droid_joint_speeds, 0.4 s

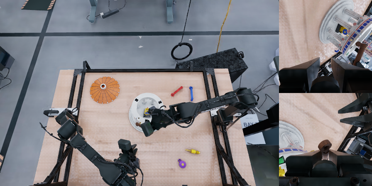R joints 10 96 72 -22 1 68, -81 -6 187, -11 68 -72, -49 59 64, 13. L joints -40 130 109 -73 -53 -38, -173 47 142, 64 -48 -60, 74 15 66, 22. Camera -265 1 1040, 41 3 -91, 1 -100 -2

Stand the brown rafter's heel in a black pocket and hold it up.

[-0.10, -0.03, 0.03, -0.05, 0.05, -0.19, 1.00, 0.09, -0.08, 0.00, -0.01, 0.21, 0.14, 0.73]
